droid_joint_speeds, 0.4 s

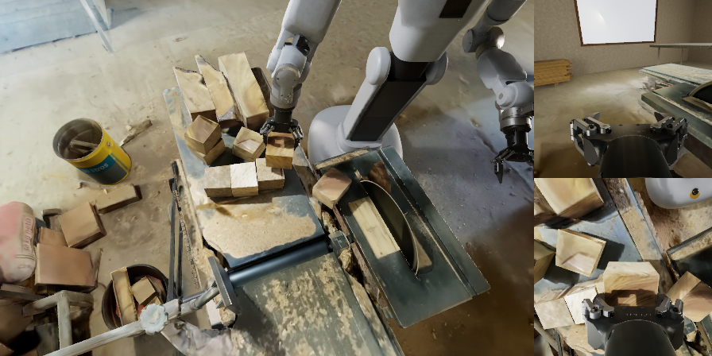R joints -105 -66 3 98 -31 23 19, 423 -505 140, 17 -1 -99, 13 99 1, 84. L joints 86 -77 -34 -117 -10 26 4, 539 227 113, 95 -12 -27, -13 -99 -3, 102. Camera 923 -545 918, -45 0 -89, 0 100 0

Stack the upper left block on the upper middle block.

[0.02, 0.00, -0.02, 0.02, 0.03, 0.00, -0.02, 0.33, 0.00, 0.00, 0.00, 0.00, 0.00, 0.00, 0.00, 0.00]
